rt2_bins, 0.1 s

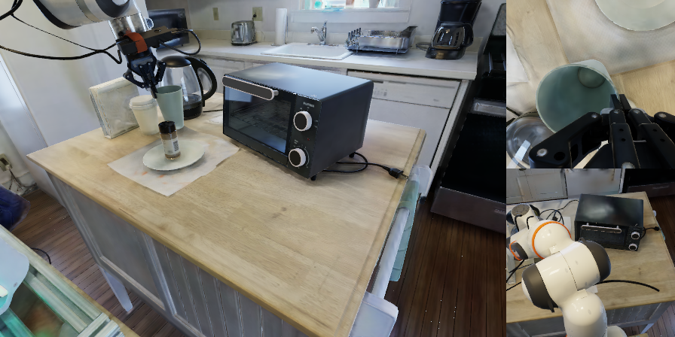R 558 151 152, 15 -5 -99, -93 34 -15, 4. Camera 10 -557 395, 71 46 -53, 53 -85 -4

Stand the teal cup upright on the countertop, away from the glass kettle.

0 128 128 132 128 128 128 254
